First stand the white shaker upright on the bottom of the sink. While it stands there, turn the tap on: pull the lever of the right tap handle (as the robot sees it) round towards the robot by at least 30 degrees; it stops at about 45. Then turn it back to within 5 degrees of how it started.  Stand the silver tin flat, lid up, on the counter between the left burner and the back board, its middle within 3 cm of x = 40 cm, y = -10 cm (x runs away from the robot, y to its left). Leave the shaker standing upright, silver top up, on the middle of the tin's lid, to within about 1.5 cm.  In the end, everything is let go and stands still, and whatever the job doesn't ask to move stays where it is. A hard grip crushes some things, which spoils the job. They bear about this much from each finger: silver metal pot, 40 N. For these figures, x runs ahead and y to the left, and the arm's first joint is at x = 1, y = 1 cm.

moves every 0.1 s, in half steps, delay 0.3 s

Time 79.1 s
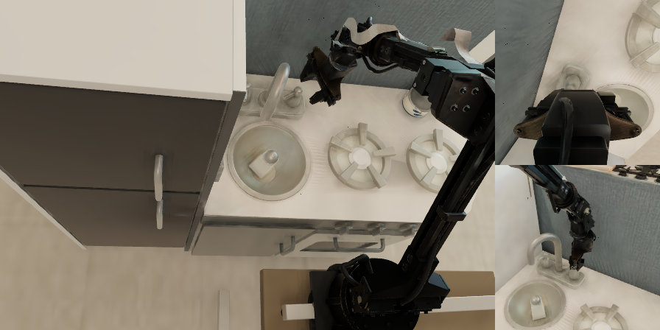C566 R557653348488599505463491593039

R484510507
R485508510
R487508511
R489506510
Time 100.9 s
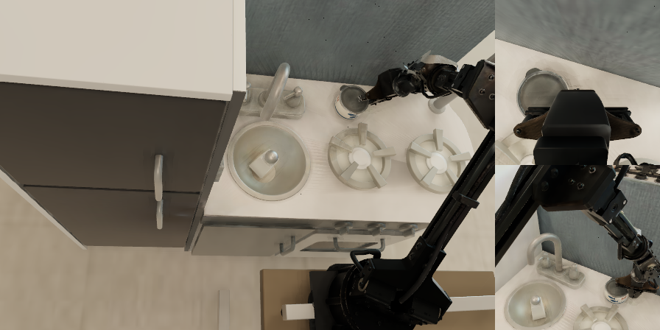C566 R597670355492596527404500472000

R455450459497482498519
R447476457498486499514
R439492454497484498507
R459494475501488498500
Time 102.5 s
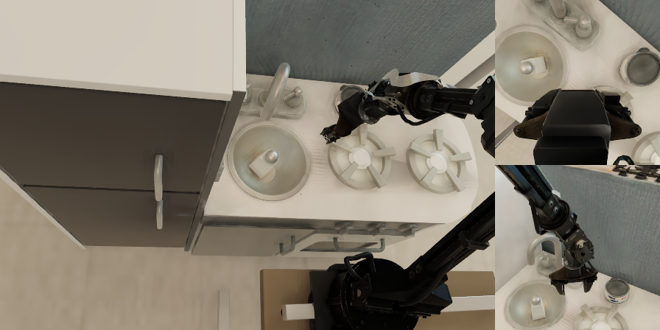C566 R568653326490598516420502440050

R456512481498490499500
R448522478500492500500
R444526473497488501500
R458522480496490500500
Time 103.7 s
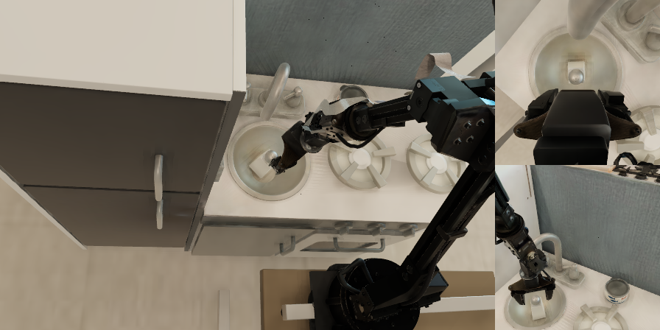C566 R548663316490599511427500432055

R491516511
R492510509
R496506507
R497502510
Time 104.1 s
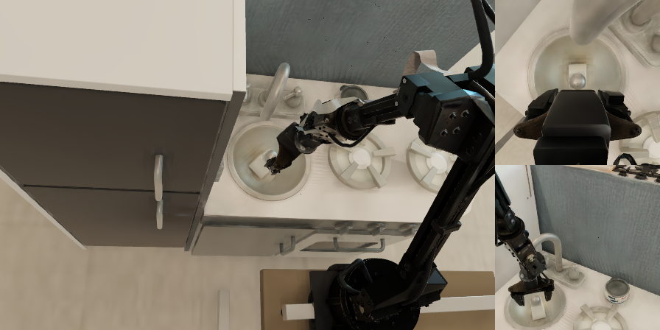C566 R547665316490599511427500432055

R497502510
R498502508
R498502508
R498502503
hold
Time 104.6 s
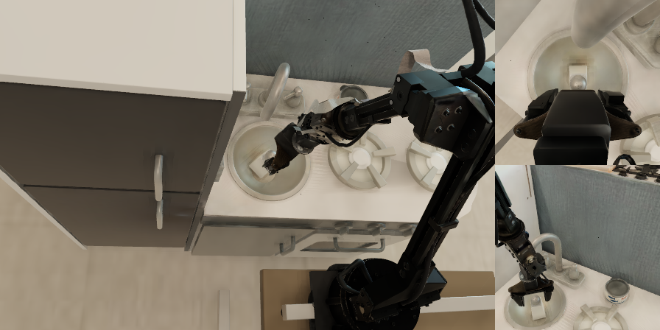C566 R546666317490599511427500431055

hold
hold
R493514508
R489526510500498500500
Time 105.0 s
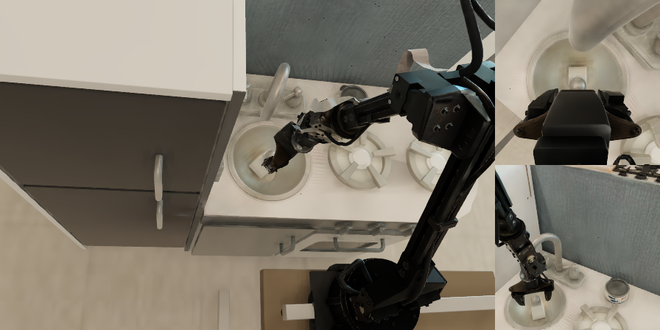C566 R546667317489599512427500432055

R491522507
R495520501
R495520504
R497520501
R497516501
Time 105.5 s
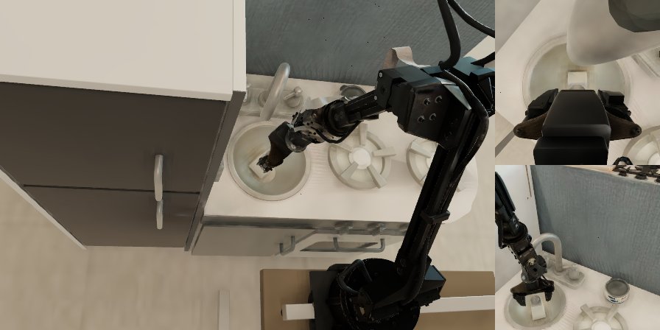C566 R544670319489599512427500431055

R497514501
R498514503
R498514503
R499510502
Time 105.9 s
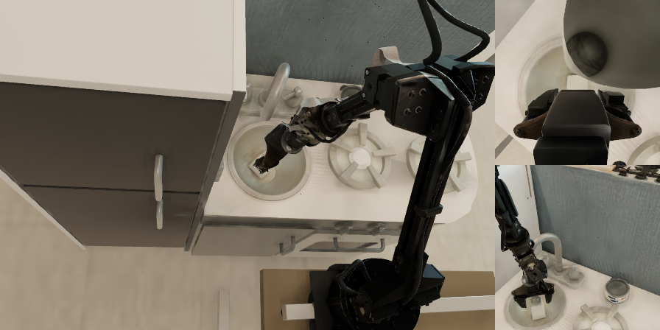C566 R543674320489599512427500431055

R500504500500498500494
R498502499500498500494
R499500502500500500488
R500500500500500500488
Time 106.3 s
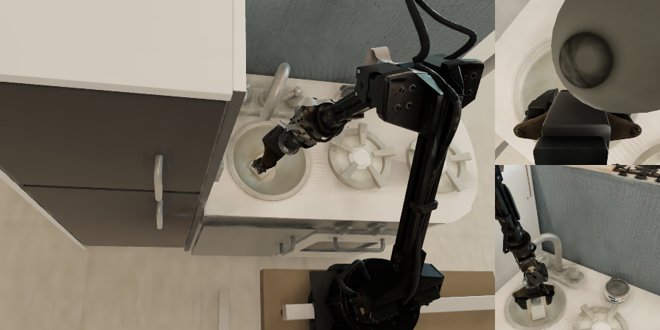C566 R543676320489599512428500431054

R500500500500500500488
R500500500500500500488
R500500500500500500488
R500500500500500500488
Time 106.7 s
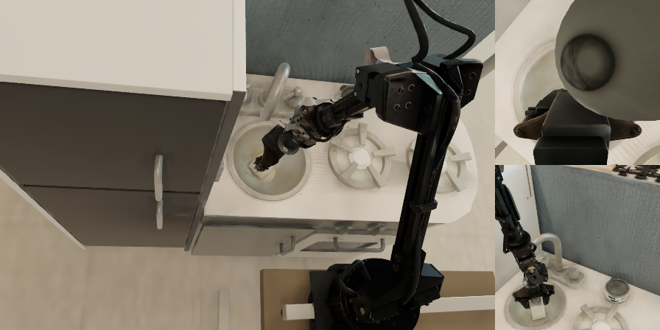C566 R543676320489599512428500431039

R500500500500500500488
R501500498500500500494
R500500500500500500494
R500500500500500500494
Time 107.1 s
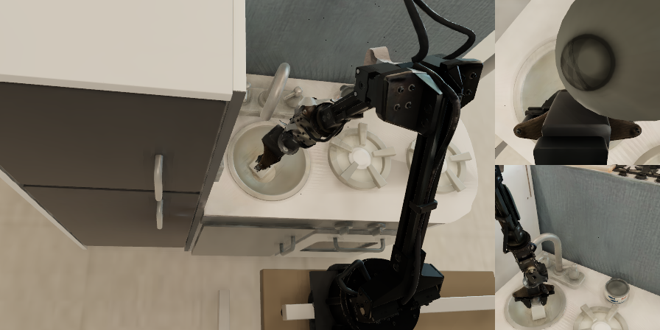C566 R543676320489599512428500431029

R503500499500500500504
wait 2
R514472497
R526444492
R542418492500504500500
R554404495500510500500
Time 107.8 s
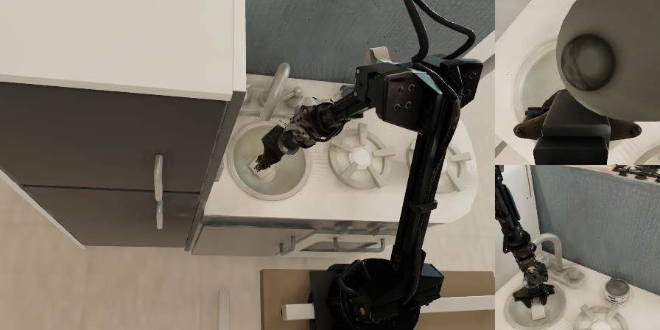C566 R543676320489599512429501430029

R573412514501522498500
R588426529499532497500
R583448540497530498500
R569462553501526498500
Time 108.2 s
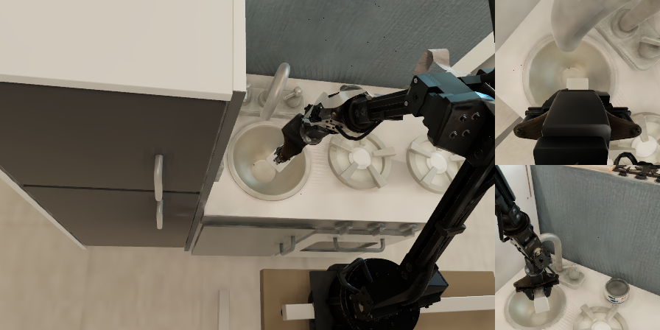C566 R550661320490599512427501431029

R561468550499524497500
R540482526498516499500
R536488533499514497500
R542488546497518498500
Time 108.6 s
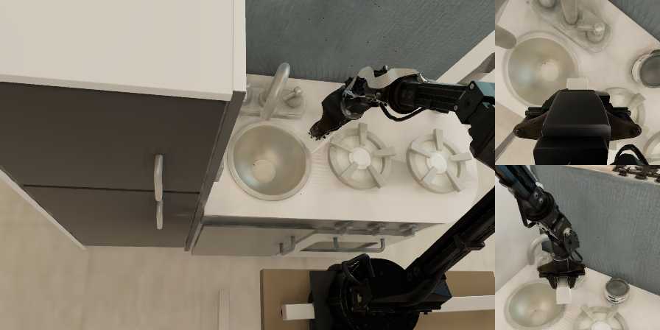C566 R563651327493599511416500446029

R550488557497522498500
R536494533497514498500
R536498533497514498500
R540498542496518500500
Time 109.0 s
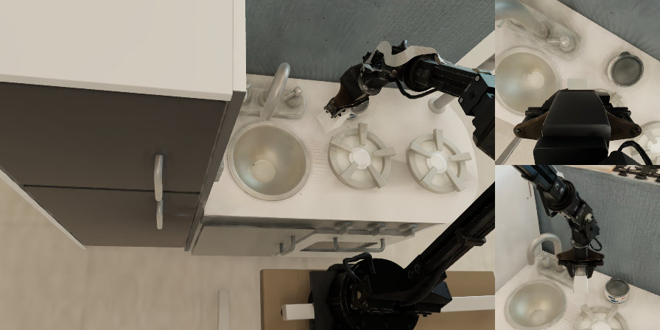C566 R570648336496599511410501456029

R544498547498518499500
R536502529497516498500
R531508518497512498500
R529512515497508498500
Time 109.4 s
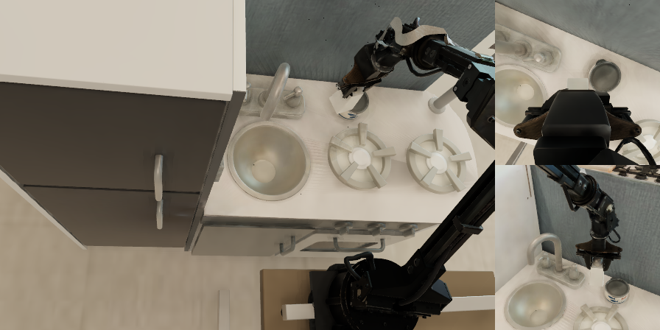C566 R576647345497599510406501466029

R529514510497510498500
R525512508497508498500
R520510505496506500500
R518506506498506499500
